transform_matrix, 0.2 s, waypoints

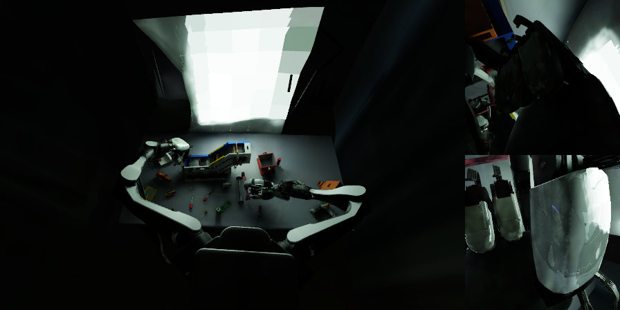R 340 -8 112, 41 91 3, -12 2 99, 16, tips 31 92 72, 33 50 76, 27 73 8, 43 70 -3, 56 69 -17. L 437 337 103, -38 -38 -84, 88 -43 -20, 0, tips 28 -81 75, 28 -54 76, 22 -72 16, 38 -71 6, 54 -70 -5. Camera -198 31 1221, 54 4 -84, 9 -100 2
right matrix: -0.904 -0.121 0.410 0.340 0.411 0.020 0.912 -0.008 -0.119 0.992 0.032 0.112; gripper: 0.016; thumb: 0.031 0.092 0.072; index: 0.033 0.050 0.076; middle: 0.027 0.073 0.008; ring: 0.043 0.070 -0.003; little: 0.056 0.069 -0.017
left matrix: 0.281 0.882 -0.378 0.437 0.819 -0.426 -0.384 0.337 -0.500 -0.202 -0.842 0.103; gripper: 0.000; thumb: 0.028 -0.081 0.075; index: 0.028 -0.054 0.076; middle: 0.022 -0.072 0.016; ring: 0.038 -0.071 0.006; little: 0.054 -0.070 -0.005

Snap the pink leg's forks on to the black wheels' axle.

right matrix: -0.880 -0.073 0.469 0.341 0.471 -0.022 0.882 0.007 -0.054 0.997 0.054 0.116; gripper: 0.000
left matrix: 0.283 0.879 -0.383 0.437 0.821 -0.428 -0.377 0.337 -0.496 -0.208 -0.843 0.103; thumb: 0.028 -0.082 0.075; index: 0.028 -0.055 0.076
